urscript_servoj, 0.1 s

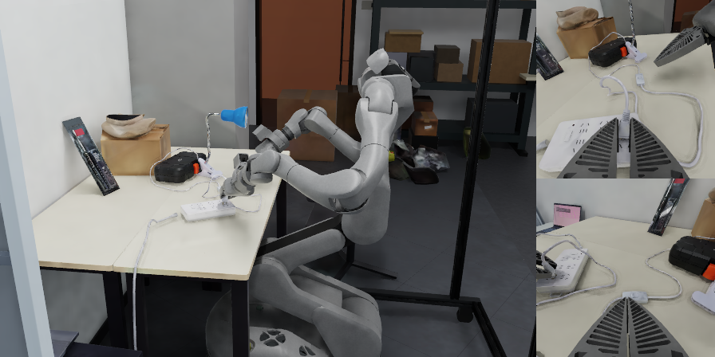R joints -100 -6 6 -145 -29 -68 57, 503 -173 73, 73 37 -57, 46 -89 0, 0. L joints 79 59 22 -129 -34 38 -23, 505 37 67, 48 -67 -57, -87 -47 -18, 18. Camera 104 1840 803, 13 -93 -34, -99 -14 0
servoj([-1.7409, -0.1124, 0.0997, -2.5345, -0.5080, -1.1837, 1.0033]) # right
rq_move(255) # right
servoj([1.3847, 1.0294, 0.3762, -2.2582, -0.5908, 0.6660, -0.4068]) # left
rq_move(216) # left

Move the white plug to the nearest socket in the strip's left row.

servoj([1.3860, 1.0294, 0.3765, -2.2568, -0.5902, 0.6629, -0.4068]) # left
rq_move(255) # left
